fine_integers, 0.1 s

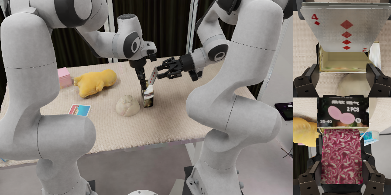R 471 -151 154, 0 96 -29, -100 2 7, 54. L 473 -76 104, -2 -18 -98, -100 0 2, 62. Camera -478 72 870, 74 -13 -66, -17 -99 0
47106,-15074,15418,-13832,14818,11027,5371,47282,-7641,10422,21248,-21134,1658,6208

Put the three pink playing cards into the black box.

47210,-14193,12563,-14099,14966,10859,5400,46604,-7322,10225,21196,-21241,1681,6181
